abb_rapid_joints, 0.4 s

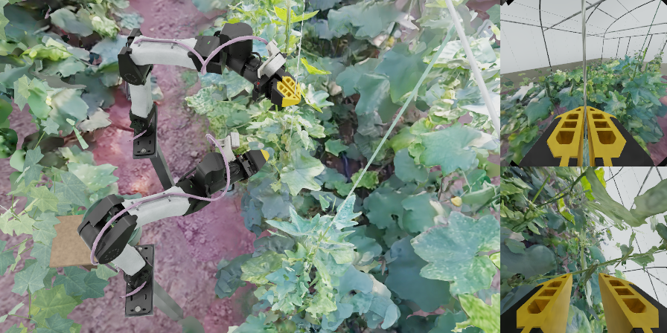R joints 36 87 47 29 6 -66, 387 2 965, 85 50 -19, 35 -25 90, 35. L joints -21 101 114 -14 23 0, 462 9 1225, 71 -70 -2, -70 -71 1, 3. Camera 324 -575 2046, 2 45 -89, 100 -8 -2
T_ROB_R: MoveAbsJ [36.2,86.7,47.0,29.0,5.7,-65.6], vmax, fine, tool0;
T_ROB_R: g_MoveTo 35.2;
T_ROB_L: MoveAbsJ [-21.4,100.8,113.8,-14.0,23.5,-0.2], vmax, fine, tool0;
T_ROB_L: g_MoveTo 2.7;

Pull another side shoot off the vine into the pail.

T_ROB_R: MoveAbsJ [35.1,101.1,57.8,30.1,3.7,-65.1], vmax, fine, tool0;
T_ROB_R: g_MoveTo 36.1;
T_ROB_L: g_MoveTo 0.0;
